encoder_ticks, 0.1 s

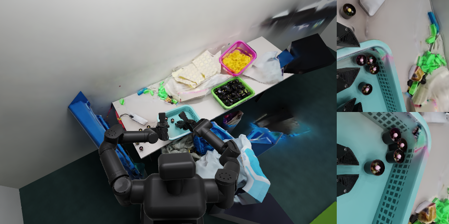R joints -48 -28 60 -74 -43 39 12, 596 -49 33, 45 49 -74, 74 -67 0, 16. L joints 99 148 70 -104 118 -10 68, 547 78 129, 68 6 -73, 9 -100 1, 37. Camera -103 25 1388, 51 0 -86, 1 -100 0
1501,1728,2734,1202,1562,2497,2180,16,3180,3731,2843,864,3392,1936,2819,37

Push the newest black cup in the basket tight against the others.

1487,1771,2743,1256,1577,2485,2184,16,3189,3679,2839,802,3385,1904,2856,38
